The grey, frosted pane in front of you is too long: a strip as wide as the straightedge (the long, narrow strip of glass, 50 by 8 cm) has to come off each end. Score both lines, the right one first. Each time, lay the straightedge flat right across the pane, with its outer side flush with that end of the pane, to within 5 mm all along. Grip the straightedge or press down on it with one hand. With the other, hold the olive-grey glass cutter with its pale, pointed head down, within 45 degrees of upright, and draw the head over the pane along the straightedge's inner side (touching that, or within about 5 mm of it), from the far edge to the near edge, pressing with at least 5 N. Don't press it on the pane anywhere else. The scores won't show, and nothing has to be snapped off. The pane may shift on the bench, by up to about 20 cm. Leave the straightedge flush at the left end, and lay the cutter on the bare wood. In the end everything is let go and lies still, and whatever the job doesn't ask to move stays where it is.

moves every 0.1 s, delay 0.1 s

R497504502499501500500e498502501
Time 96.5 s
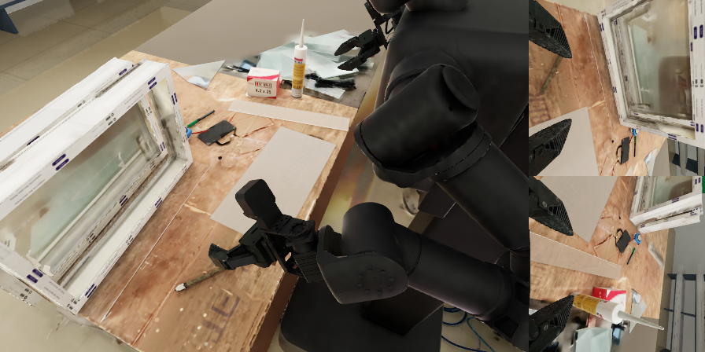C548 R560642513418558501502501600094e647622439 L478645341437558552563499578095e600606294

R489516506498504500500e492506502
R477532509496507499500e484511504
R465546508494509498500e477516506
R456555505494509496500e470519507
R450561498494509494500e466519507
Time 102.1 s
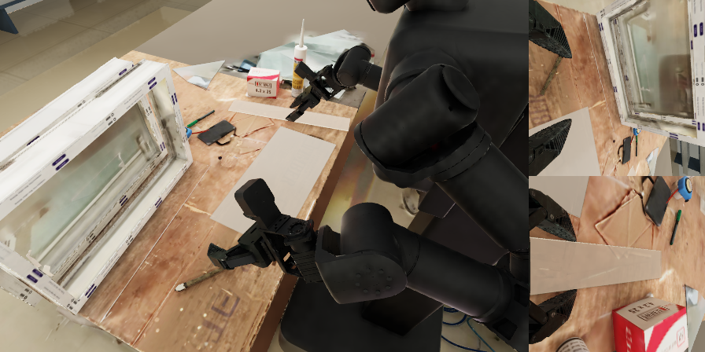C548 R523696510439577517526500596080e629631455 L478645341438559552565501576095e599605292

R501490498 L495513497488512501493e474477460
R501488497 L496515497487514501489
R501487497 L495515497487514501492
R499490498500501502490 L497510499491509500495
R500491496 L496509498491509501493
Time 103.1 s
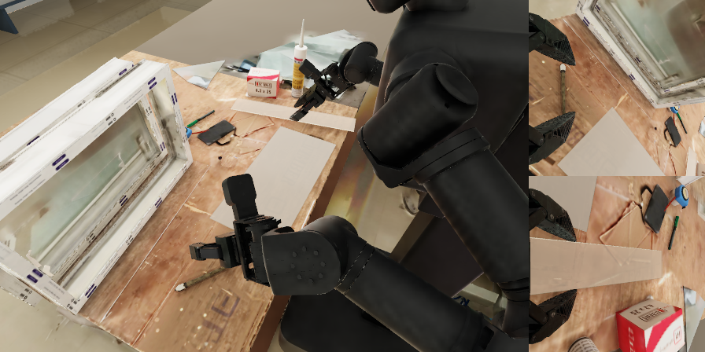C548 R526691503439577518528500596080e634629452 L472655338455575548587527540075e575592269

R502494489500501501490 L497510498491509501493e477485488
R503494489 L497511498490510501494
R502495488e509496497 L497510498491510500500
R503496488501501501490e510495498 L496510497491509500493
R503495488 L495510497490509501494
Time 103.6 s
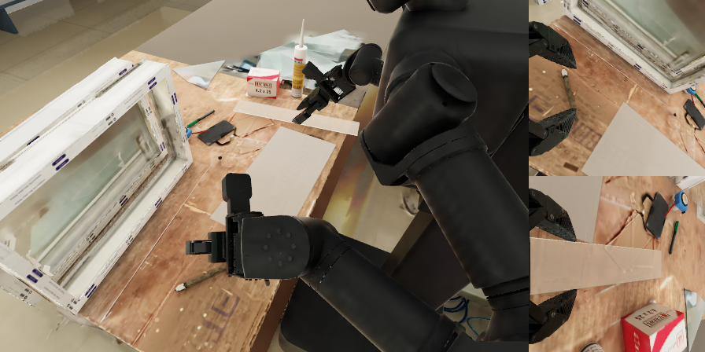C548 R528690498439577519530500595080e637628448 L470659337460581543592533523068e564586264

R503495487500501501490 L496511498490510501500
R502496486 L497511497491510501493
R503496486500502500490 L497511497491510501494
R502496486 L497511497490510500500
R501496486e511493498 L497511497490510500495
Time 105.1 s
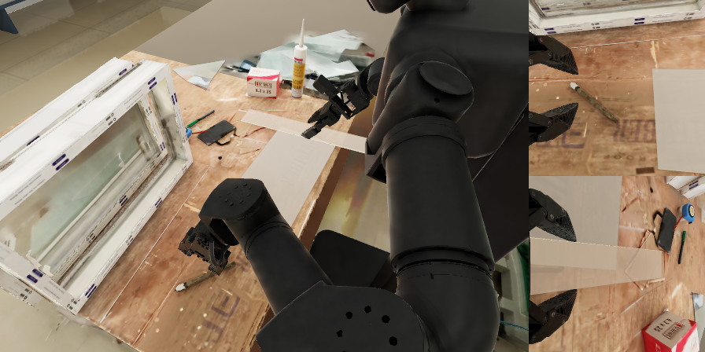C548 R537691477442578524537500593080e649621437 L462673333470594516584534457050e529573264

R503498487e511491505 L496510497490510501500
R504499486500501501490 L497511497490510501500
R504499487 L497511497490510501500
R502499487500502501490e508493501 L497511497491509500500
R500498493e506495508 L499507499495505500500
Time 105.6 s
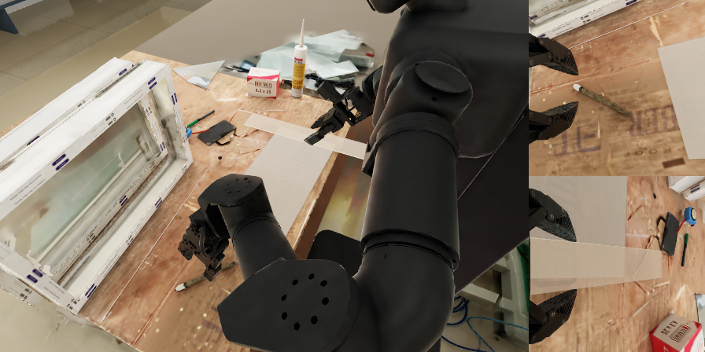C548 R539691471442577526541500591080e653618436 L459677332470595505574527438047e519572268

R501498493 L498506498495506500495
R501498493 L497508497493507500495
R502498491500501501490 L496509497492507501500
R500497492 L498508498493507501500
R500497493501502501490e504496508 L498507497493507500500
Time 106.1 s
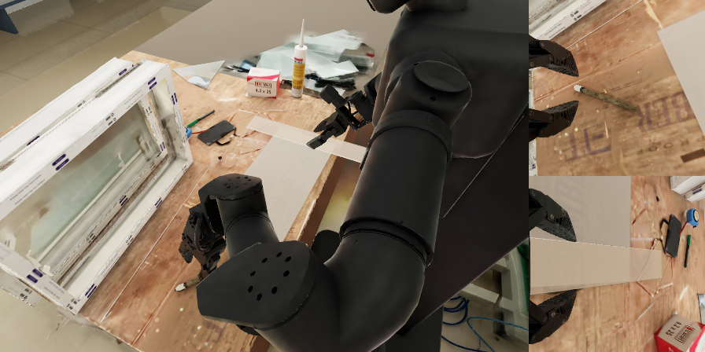C548 R541692466443578526542500591080e655615436 L457680331468595498566520428043e513572272

R499497494e504496511 L498507497493507500500
R500499494 L497507498494506501500
R500499495 L499507498495505500500
R500498496500501501490 L499506498495505500500
R499497498 L499504499497503500500
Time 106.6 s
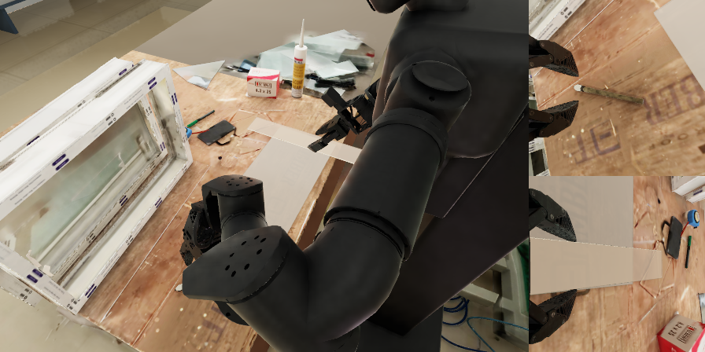C548 R542692463443577528544500590080e657613438 L455683330467594491558513419043e508572275

R498497499e501498509 L500504499497503500495
R498497499e501498511 L499504498496504500495
R498498498 L499505498496504500500
R498497498 L499505498496504500500
R498497499 L499505498496504500500
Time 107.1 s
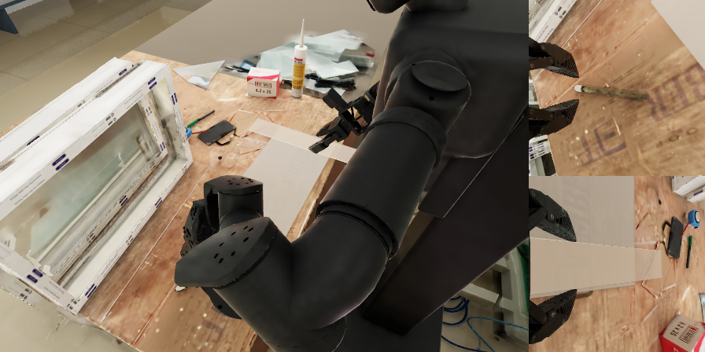C548 R543693461443577528544500590080e657613440 L454684330465593488552508415039e505572277

R498497499 L499504498496504500500
R498497499501501501490 L499504498496503500500
R498497500 L500503499
R498497499e501499508 L499503499498502500500
R498497498e501498509 L498503498497503501500
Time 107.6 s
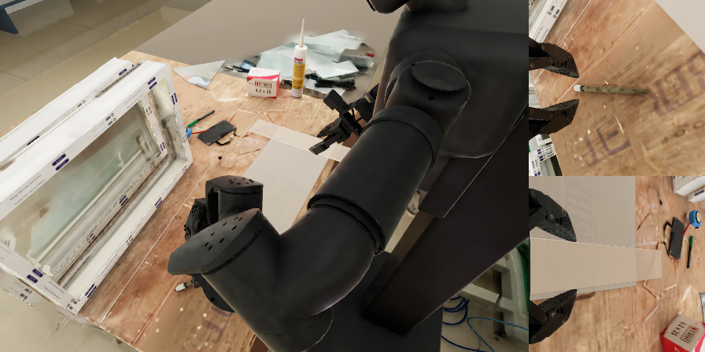C548 R543693461443577529545500589080e658612439 L454685330465592485548504413039e503572279

R499498497 L499504498497504501500
R498497497 L500504498497503500500
R499497499500501501490 L500504498497502500500
R498497500 L500502500
R497497501
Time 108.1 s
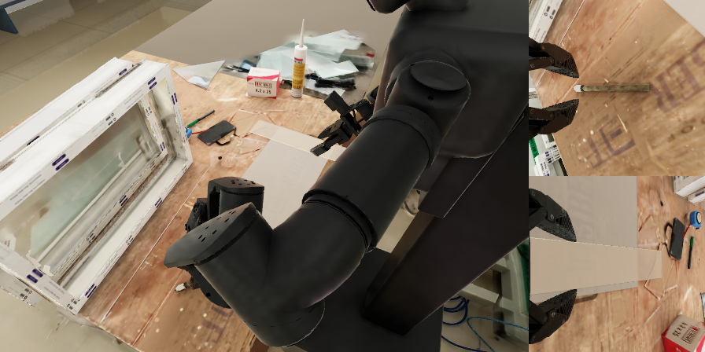C548 R544693459444577529545500589080e658612441 L453687329463591483544501410039e501572281

R497497501
R497497501
R497497502
R497497501
R498497501
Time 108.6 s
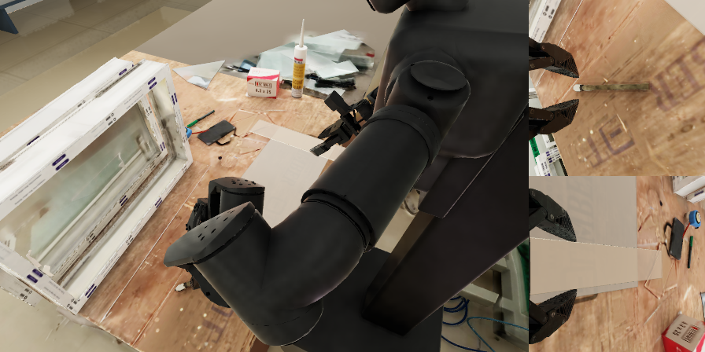C548 R544693459443577529546500589080e658611440 L453687329463591482544500410039e501572281

R498498501
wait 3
R501501502
R501502503
R501503505
R501503504
